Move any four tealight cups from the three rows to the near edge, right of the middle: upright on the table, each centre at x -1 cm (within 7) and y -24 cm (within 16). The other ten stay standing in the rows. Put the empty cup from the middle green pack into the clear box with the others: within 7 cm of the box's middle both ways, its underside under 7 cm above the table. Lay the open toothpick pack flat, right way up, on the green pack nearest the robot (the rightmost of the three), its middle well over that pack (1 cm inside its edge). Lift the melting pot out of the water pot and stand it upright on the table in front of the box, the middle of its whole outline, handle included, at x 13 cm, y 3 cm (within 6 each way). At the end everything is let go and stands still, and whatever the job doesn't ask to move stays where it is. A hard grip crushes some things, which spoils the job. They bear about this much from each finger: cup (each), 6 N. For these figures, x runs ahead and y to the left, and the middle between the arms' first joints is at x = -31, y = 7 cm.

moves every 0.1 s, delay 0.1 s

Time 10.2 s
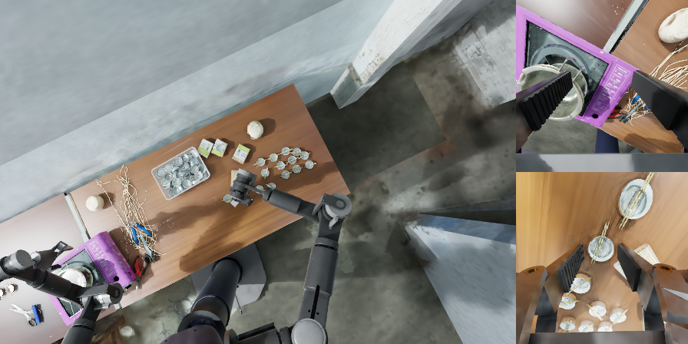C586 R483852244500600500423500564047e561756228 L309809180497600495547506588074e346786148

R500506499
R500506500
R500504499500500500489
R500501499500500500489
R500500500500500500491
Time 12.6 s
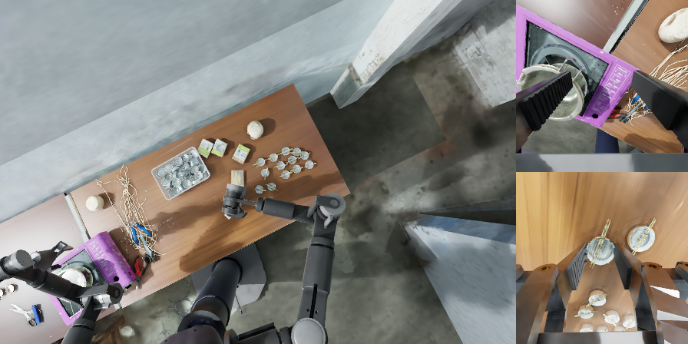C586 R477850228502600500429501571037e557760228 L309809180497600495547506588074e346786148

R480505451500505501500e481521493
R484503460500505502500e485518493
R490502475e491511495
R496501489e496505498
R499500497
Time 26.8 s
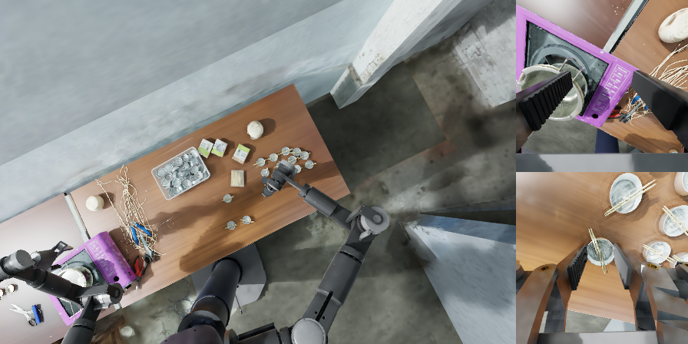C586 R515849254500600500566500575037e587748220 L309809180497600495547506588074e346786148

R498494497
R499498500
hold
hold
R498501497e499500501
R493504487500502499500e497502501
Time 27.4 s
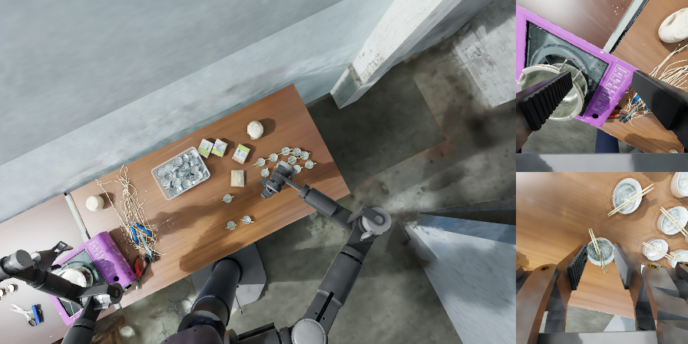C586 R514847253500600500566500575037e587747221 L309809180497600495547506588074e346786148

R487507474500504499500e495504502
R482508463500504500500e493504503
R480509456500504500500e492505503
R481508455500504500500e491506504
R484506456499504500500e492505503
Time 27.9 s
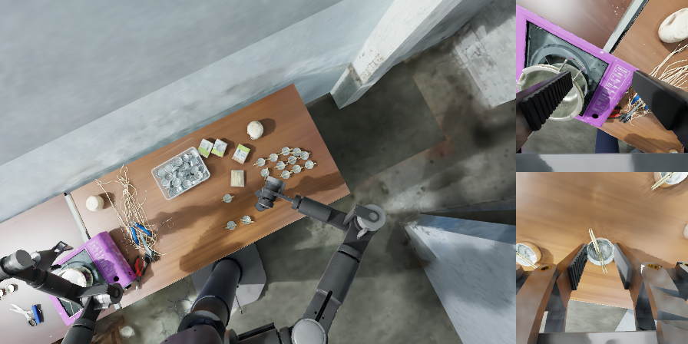C586 R508850236501600500574499567037e585748221 L309809180497600495547506588074e346786148

R488504464499503500500e493504502
R492502477e496502501
R497501491e499501500
R500501498
hold
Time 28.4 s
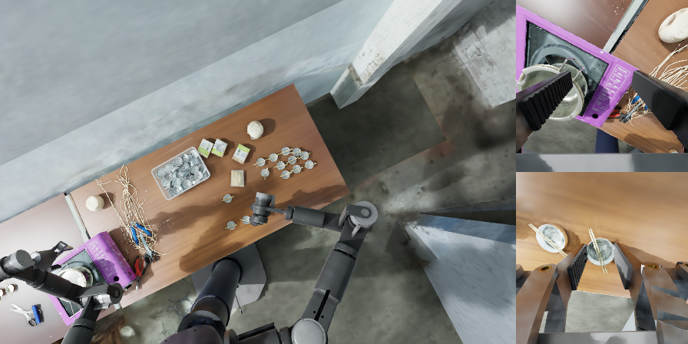C586 R503852224501600500576500565037e582750222 L309809180497600495547506588074e346786148

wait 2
R500505500
R500509500
R500507499
R500504499
R500503500e499492503
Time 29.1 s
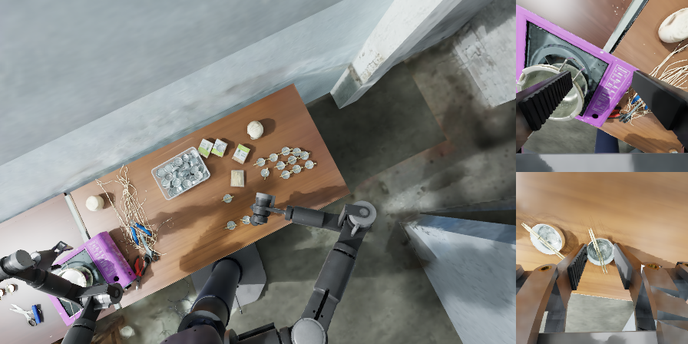C586 R503854224501600500576499564037e582751222 L309809180497600495547506588074e346786148

R500502500500501501512e500492503
R501499502501500500512
R501500500500500500510
hold
hold
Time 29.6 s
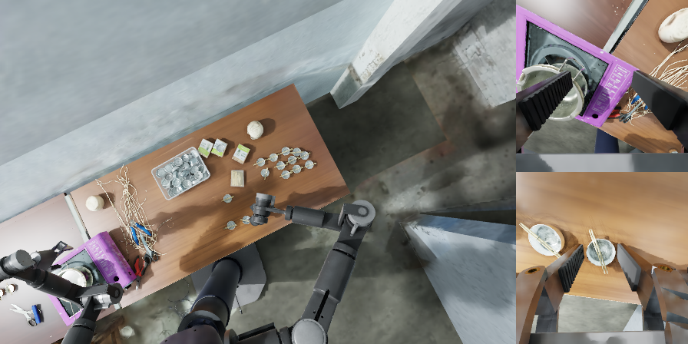C586 R503855224500600500576500565047e581749223 L309809180497600495547506588074e346786148

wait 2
R500496500
R500493500
R499487501
R500481501
R500483505e500482505
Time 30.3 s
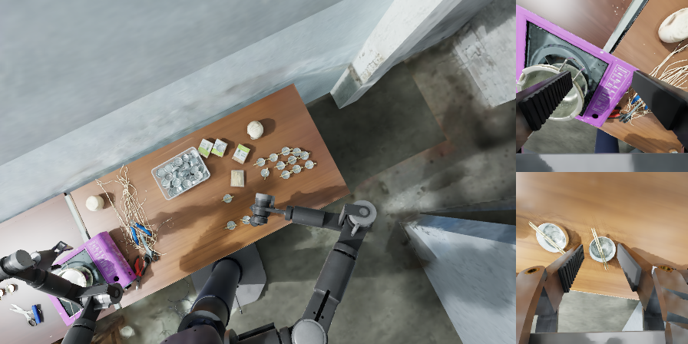C586 R503851223500600500576500565047e582747223 L309809180497600495547506588074e346786148

R500488509e499483505
R501493508
R500498504
hold
hold
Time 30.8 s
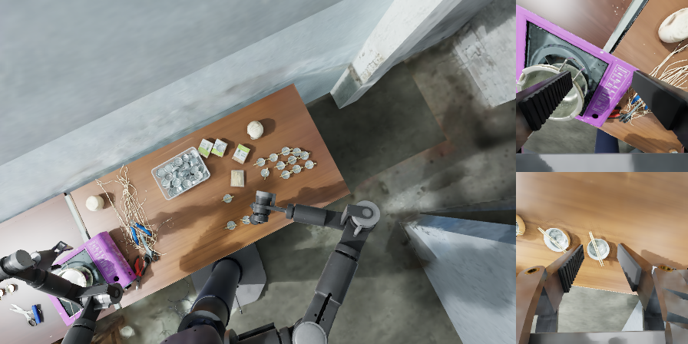C586 R503847226500600500576500564047e582743225 L309809180497600495547506588074e346786148

hold
R498500508501503500500e498502501
R494499531503512500500e494509501
R491498557504524501500e490516501
R493499571503532502500e488522500
R502500573501538501500e486526500
R510503564499539501500e486526499
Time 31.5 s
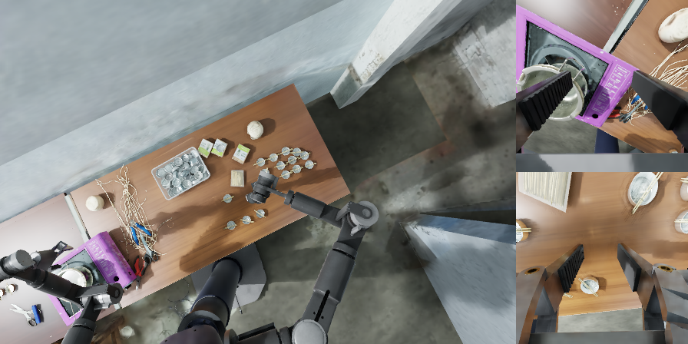C586 R501846251500600505595498530047e578749225 L309809180497600495547506588074e346786148

R515506550497536502500e488523498
R516507532495529502500e491519497
R511506517496518501500e494513498
R504504505499507500500e497505499
hold
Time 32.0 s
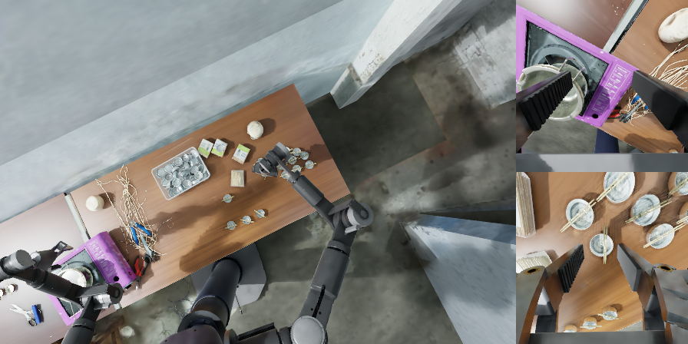C586 R508848271500600500598500480047e573758224 L309809180497600495547506588074e346786148

hold
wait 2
R501506501
R503512501
R502508500
R501509499
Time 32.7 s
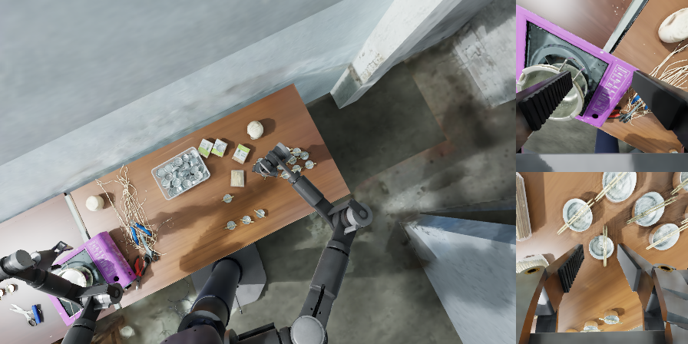C586 R508850271500600500598500479047e573759223 L309809180497600495547506588074e346786148

R500511500
R500509499
R500506499
R500506500
R500504500500500500489
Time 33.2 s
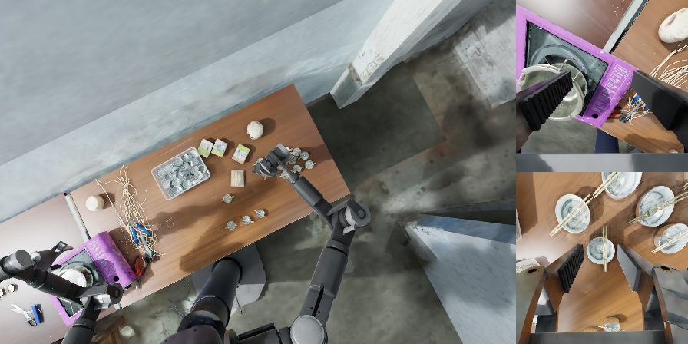C586 R508854271500600500598500479047e573761223 L309809180497600495547506588074e346786148

R500501499500500500489
R500500500500499500491
hold
hold
hold
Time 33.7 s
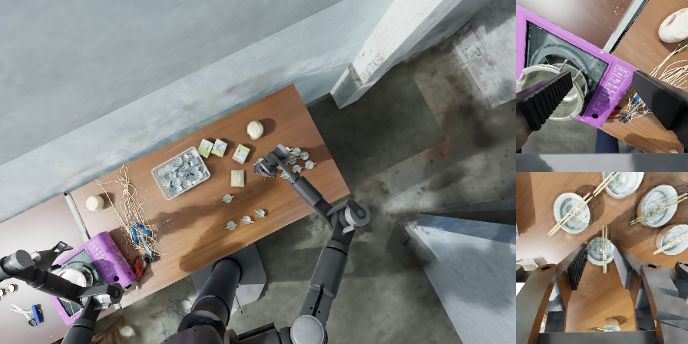C586 R508855271500600500598500479036e573761223 L309809180497600495547506588074e346786148

R500496500
R500492500
R500485500
R500479501
R501482498
R501488495
R502494496
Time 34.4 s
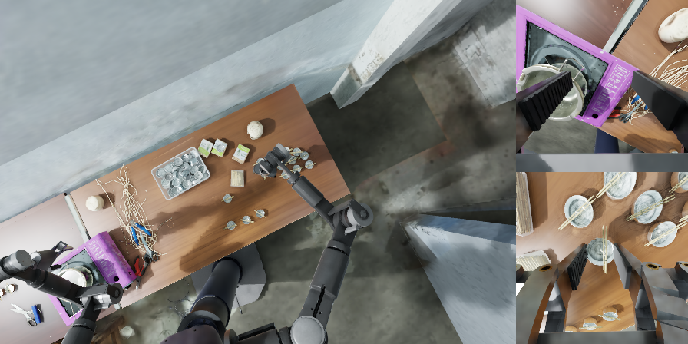C586 R508848270501600500598499480036e573759224 L309809180497600495547506588074e346786148

R501498500
hold
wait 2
R500500498501498500500e503497500
R503500491503493499500e511490499
R508502479504486498500e520482497
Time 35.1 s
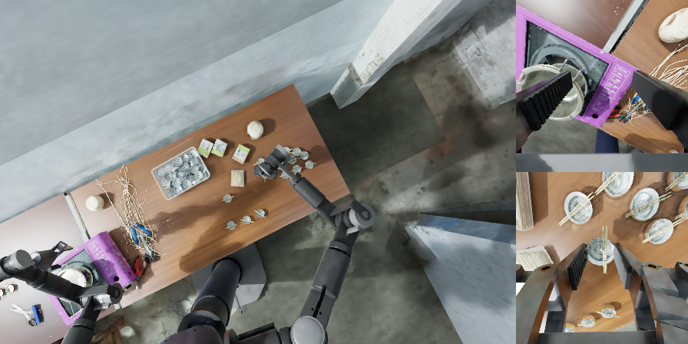C586 R508847269501600501598500481036e575758223 L309809180497600495547506588074e346786148

R513504464504481498500e528475494
R518507448502480498500e532471491
R523509434499480498500e532470488
R525509429496483499500e529472487
R522507437495487500500e524478488
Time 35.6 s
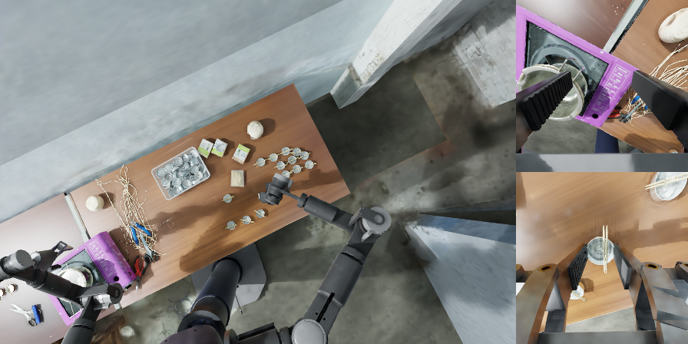C586 R515851242501600504599498517036e589745220 L309809180497600495547506588074e346786148

R515503458496492500500e515486492
R507500483498498500500e506494496
R502500498
hold
hold
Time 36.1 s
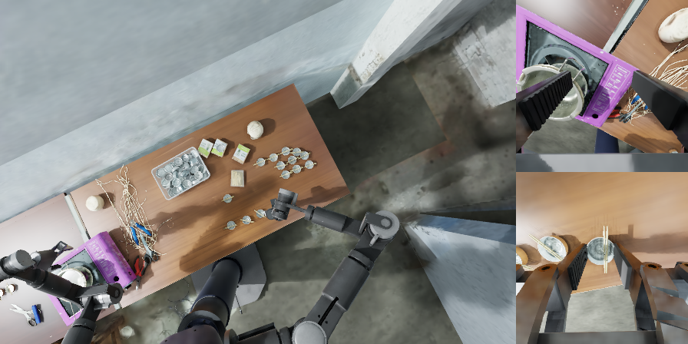C586 R521852228501600500596499526036e595739217 L309809180497600495547506588074e346786148

hold
R500505500
R500509500
R500508499
R500505499
R500503499e497494503
R500502500500499500513e498494503
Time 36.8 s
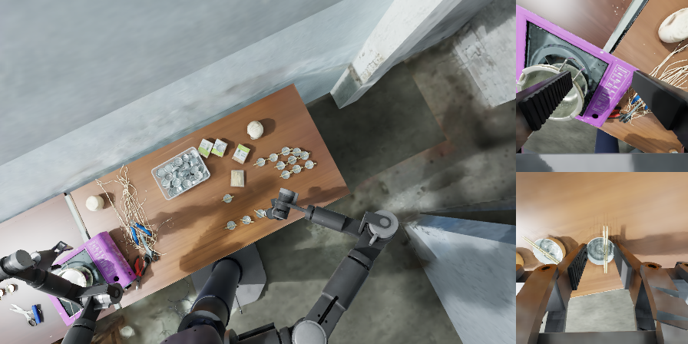C586 R521855228500600499597500525036e595740216 L309809180497600495547506588074e346786148

R501500502501499500513
R500500500500500500510
hold
hold
hold
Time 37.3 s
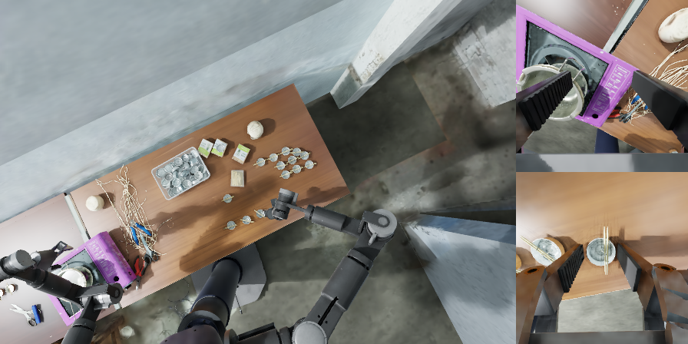C586 R521855228500600500597500526047e595738217 L309809180497600495547506588074e346786148

hold
R500496500
R500492500
R500486501
R500480501
R498483505e499485503
R495489508e495487506
